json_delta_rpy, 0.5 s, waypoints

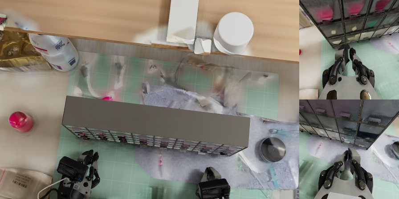R 323 -159 35, 90 26 -35, 27 -96 0, 0. L 324 150 36, 91 -24 -34, -26 -97 -1, 0. Camera 236 -13 1178, 22 3 -97, 12 -99 0

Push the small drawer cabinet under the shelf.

{"right": {"position": {"x": 51.2, "y": -2.3, "z": -6.2}, "rotation": {"roll": -0.1, "pitch": -0.3, "yaw": -0.3}}, "left": {"position": {"x": 50.1, "y": -0.7, "z": -6.4}, "rotation": {"roll": -0.1, "pitch": -0.1, "yaw": 0.0}}}
